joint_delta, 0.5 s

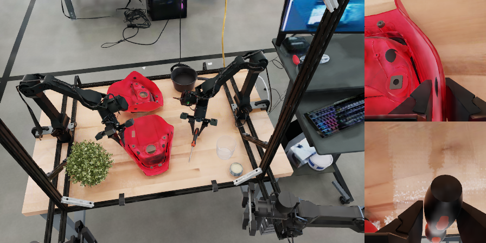R joints 4 83 37 -23 -31 121, -105 -189 57, -53 26 -81, -38 -92 -4, 23. L joints -9 82 46 -27 31 73, -142 162 109, -57 -31 -76, -9 94 -31, 6. Camera -888 5 1172, 61 -10 -79, -16 -99 0

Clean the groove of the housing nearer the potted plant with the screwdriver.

R566541660355568334477 L500500500500500500494
